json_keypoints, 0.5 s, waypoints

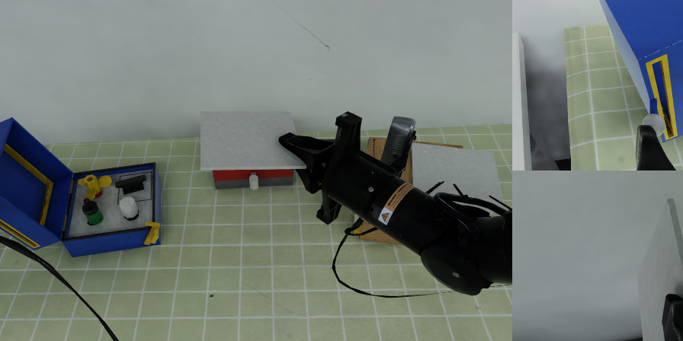R 399 8 211, 72 70 -5, -16 10 -98, 4. L 321 417 141, 86 -7 -50, -11 -99 -5, 32. Camera 24 42 581, 67 2 -74, -1 -100 -4
{"right": {"points": [312.8, -75.1, 216.3, 400.7, 7.2, 222.4, 396.9, 9.6, 199.0]}, "left": {"points": [217.0, 424.9, 200.9, 318.0, 390.8, 139.9, 323.5, 442.4, 142.3]}}

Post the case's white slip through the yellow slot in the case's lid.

{"right": {"points": [312.8, -75.1, 216.3, 400.4, 7.4, 220.5, 397.2, 9.5, 200.9]}, "left": {"points": [227.5, 364.9, 212.0, 317.5, 306.6, 152.0, 342.8, 347.4, 173.3]}}
